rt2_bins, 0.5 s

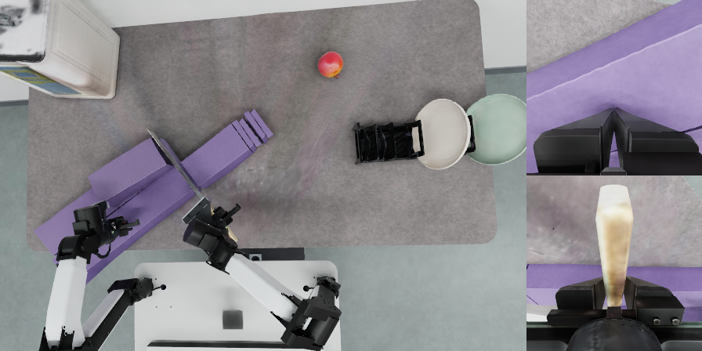R 242 34 97, 41 30 -86, -59 81 0, 19. L 217 326 72, 17 3 -98, -21 98 -1, 0. Camera 282 -216 1059, 7 10 -99, -3 -99 -10

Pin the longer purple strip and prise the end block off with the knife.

0 126 131 116 128 126 125 255 128 128 128 128 128 128 255
